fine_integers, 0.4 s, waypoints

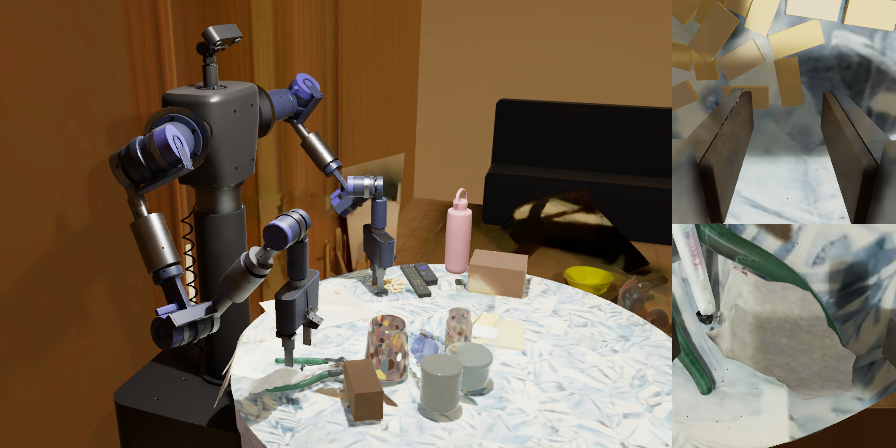R 410 -480 98, -1 1 -100, -2 -100 -1, 90. L 432 81 19, 0 0 -100, 63 -77 0, 30. Camera 934 -1678 878, -32 88 -34, 94 34 0
40981,-47990,9759,-31345,361,217,8964,43180,8130,1855,-29580,-10569,-77,2983

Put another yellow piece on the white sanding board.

40976,-47991,9754,-31347,361,230,8964,42379,7615,1744,-29670,-10553,-32,2814
